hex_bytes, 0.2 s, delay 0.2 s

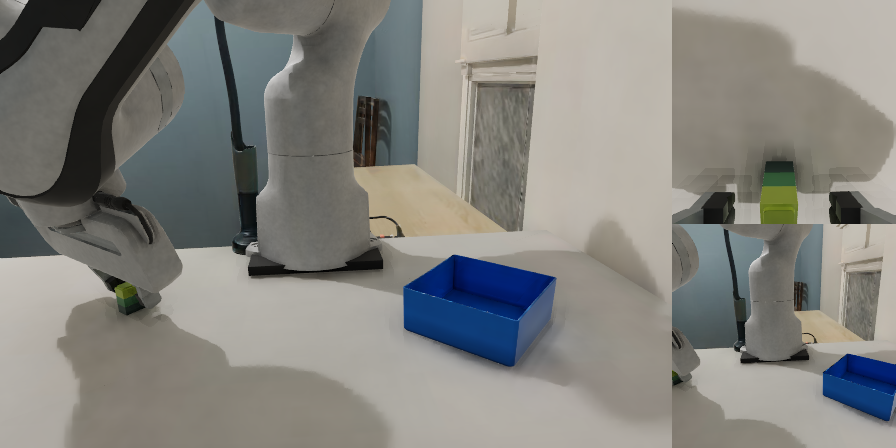R -229 210 459, 17 95 26, -81 -1 59, 50. Camera 233, -1 30 95, 100 3 0

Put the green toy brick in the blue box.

8008008008008008005D6
